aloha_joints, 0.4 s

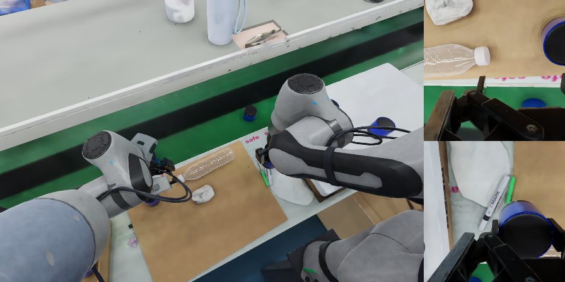R joints 6 -26 -2 -160 -3 134 5, 349 -283 171, -2 -2 -100, -2 100 -2, 60. L joints -29 8 5 -139 -25 154 3, 477 82 102, 6 -22 -97, 9 97 -21, 88. Camera 138 40 852, 45 -22 -87, -43 -90 0
[-0.505, 0.144, 0.096, -2.422, -0.441, 2.688, 0.055, 1.00, 0.106, -0.445, -0.029, -2.799, -0.056, 2.343, 0.094, 0.68]

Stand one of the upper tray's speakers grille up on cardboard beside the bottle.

[-0.495, 0.262, 0.094, -2.370, -0.400, 2.925, 0.193, 1.00, 0.200, -0.253, -0.001, -2.788, -0.002, 2.532, 0.019, 0.22]
